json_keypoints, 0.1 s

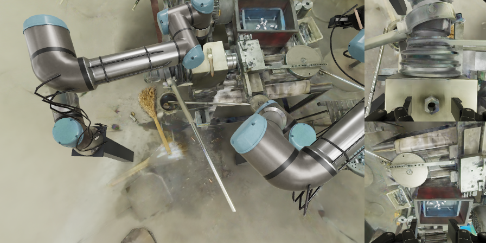R 373 -554 1235, 51 -2 -86, 1 100 -2, 49. L 379 -53 1021, 0 0 -100, 99 17 0, 60. Camera -184 -7 1885, 27 2 -96, 3 -100 -1
{"right": {"points": [312.5, -551.2, 1338.6, 372.9, -587.9, 1235.7, 373.7, -519.3, 1234.6]}, "left": {"points": [379.6, -52.9, 1141.0, 419.0, -45.8, 1020.9, 339.8, -59.4, 1021.0]}}

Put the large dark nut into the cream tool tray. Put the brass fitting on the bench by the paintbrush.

{"right": {"points": [316.4, -531.9, 1337.0, 376.9, -565.5, 1233.3, 371.9, -497.6, 1230.7]}, "left": {"points": [380.1, -20.4, 1193.4, 419.5, -13.1, 1073.4, 340.4, -27.3, 1073.5]}}
